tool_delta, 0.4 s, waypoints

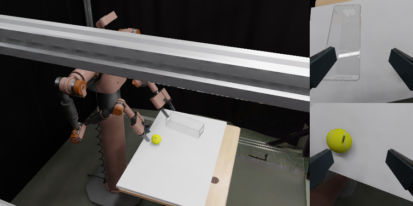R -44 1214 1414, 53 85 -2, 1 -2 -100, 78. L 104 1175 1604, 56 77 -32, -53 3 -85, 78. Camera 1328, 0 56 83, 100 0 0

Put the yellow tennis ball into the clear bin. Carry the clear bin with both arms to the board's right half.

R512447514506487494500 L500500500
